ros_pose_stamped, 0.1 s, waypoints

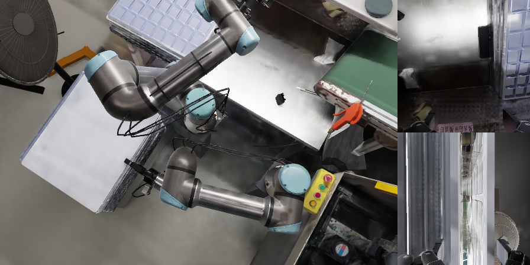R -361 384 -128, -14 99 -5, -3 5 100, 74. L 382 292 437, 49 1 -87, -1 100 1, 88. Camera -326 -33 1478, 18 15 -97, 64 -77 0
right_pose: {position: {x: -0.3609, y: 0.3839, z: -0.1280}, orientation: {x: 0.061, y: -0.724, z: -0.686, w: 0.040}}
right_gripper: {position: 0.0744}
left_pose: {position: {x: 0.3823, y: 0.2920, z: 0.4369}, orientation: {x: -0.006, y: 0.967, z: 0.005, w: 0.256}}
left_gripper: {position: 0.0876}

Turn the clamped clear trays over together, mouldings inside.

right_pose: {position: {x: -0.3610, y: 0.3919, z: -0.1281}, orientation: {x: 0.062, y: -0.725, z: -0.685, w: 0.040}}
right_gripper: {position: 0.0671}
